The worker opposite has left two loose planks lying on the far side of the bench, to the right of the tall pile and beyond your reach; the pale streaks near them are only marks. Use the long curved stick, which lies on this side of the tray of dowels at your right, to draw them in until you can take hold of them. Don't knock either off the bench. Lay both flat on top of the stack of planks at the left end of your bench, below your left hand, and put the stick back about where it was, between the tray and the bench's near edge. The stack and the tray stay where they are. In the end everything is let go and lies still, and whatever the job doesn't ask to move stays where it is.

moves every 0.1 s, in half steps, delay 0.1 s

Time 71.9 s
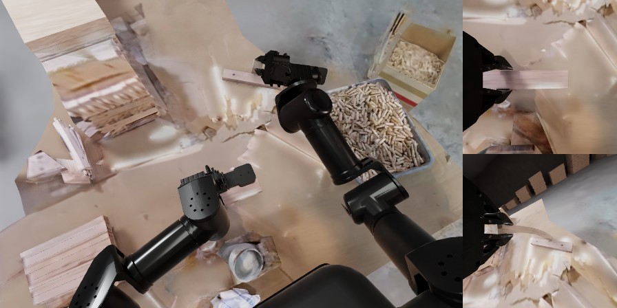C569 R518695397458564564486566426019e579672286 L480725297510599503536499407042e439657227

R491510440 L372458474
R490510437499500502490 L372458474502496501490
R488510436e530522469 L370458473
R489510439497498501490e532516477 L382460476
R491510444 L390464477502496501490
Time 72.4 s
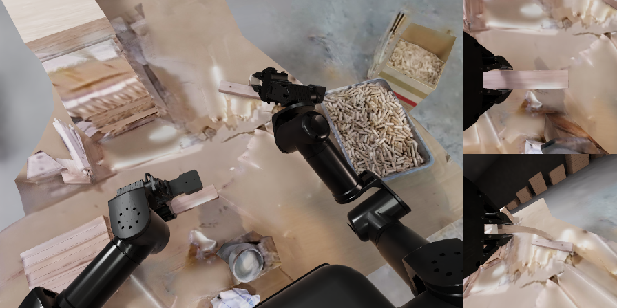C569 R516695383457563564485565426019e583678279 L448716289510599503538499407042e422649211

R496510468 L418472483
R499510487 L436478488
R500506496 L470488494
R502506496e512498503 L487494499
R502506496e512498503 L499496502
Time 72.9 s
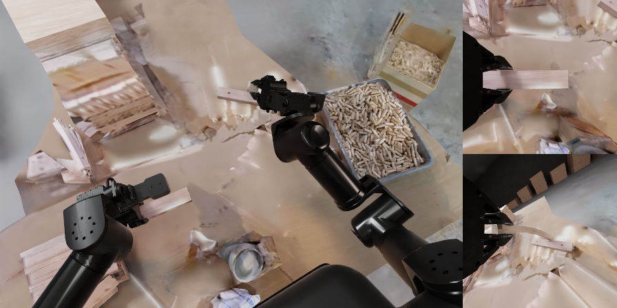C569 R515695379456563564485565426019e585679277 L436712286510599504539500408042e416644203

R501506498
R499506497
R499506497
R501506498
R501506498
R501504498
R501504498
R501506498
R501506498
R501504498
R501504498
R501504498
R501504498
R501506498
R501504498
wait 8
R495502485501500503490 L482502492
R492502473 L465502485
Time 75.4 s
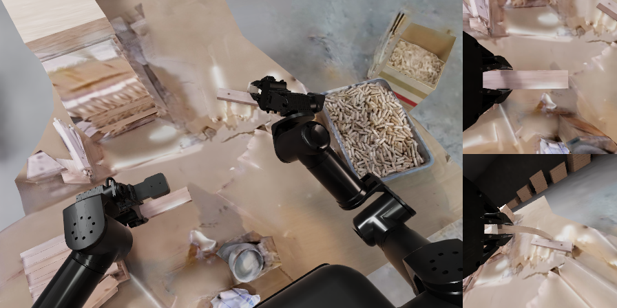C569 R515696378456563564485565425019e586680276 L435711286510599504538500408042e416643202

R490502452 L436504473500496500490
R491498440501498503490 L417506465
R489500433e524514469 L395508456
R489500433501498503490e526512470 L387510450500496500490
R488500430501496503490 L379510447500494500490
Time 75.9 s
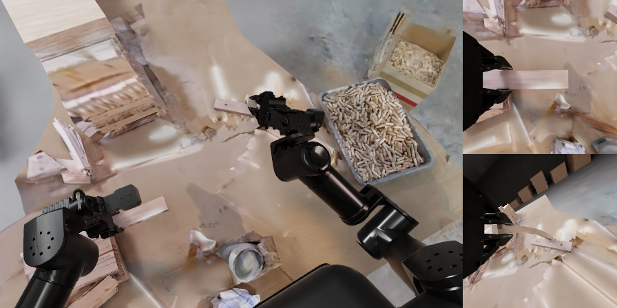C569 R513696363454562564484565425019e589683268 L414712277510599505539500408042e413640192

R489498428500498504490 L379508447499494502490
R491500424 L379508447499494502490
R488500421500498504490 L381508447e500500480
R486500420500496504490 L385512449498494499490e503508493
R489500419500498504490 L391518449498494499490
